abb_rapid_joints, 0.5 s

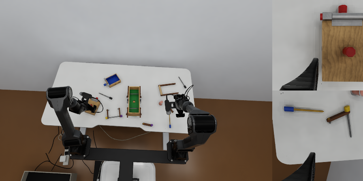R joints 4 88 -33 -24 25 -71, 272 -318 190, 23 -14 -96, 97 11 21, 96. L joints 8 114 -23 24 -25 1, 287 318 81, 36 -11 -92, -28 -96 0, 97. Camera -146 -27 1200, 47 0 -89, 5 -100 2
T_ROB_R: MoveAbsJ [4.4,87.6,-32.8,-24.4,25.0,-71.1], vmax, fine, tool0;
T_ROB_R: g_MoveTo 96.4;
T_ROB_L: MoveAbsJ [8.4,113.9,-23.1,24.3,-25.1,1.0], vmax, fine, tool0;
T_ROB_L: g_MoveTo 97.3;

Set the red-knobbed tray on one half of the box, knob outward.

T_ROB_R: g_MoveTo 97.2;
T_ROB_L: MoveAbsJ [6.9,122.4,-26.4,19.1,-29.7,5.6], vmax, fine, tool0;
T_ROB_L: g_MoveTo 96.5;
